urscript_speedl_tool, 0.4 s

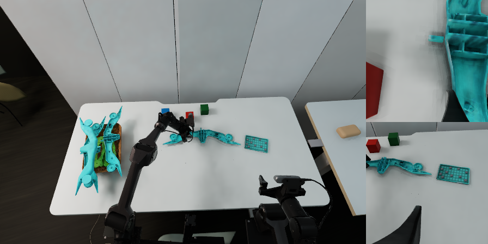R 352 821 275, -1 53 85, 100 4 -1, 100. L 26 1069 636, 55 83 6, 12 -1 -99, 33. Camera 1095, -1 83 56, 100 2 0

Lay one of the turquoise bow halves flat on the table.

speedl(in_tool([0.000, 0.000, 0.000, 0.00, 0.00, 0.00]), a=5) # right
rq_move(0) # right
speedl(in_tool([0.026, -0.005, -0.031, 0.00, 0.04, 0.01]), a=5) # left
rq_move(139) # left
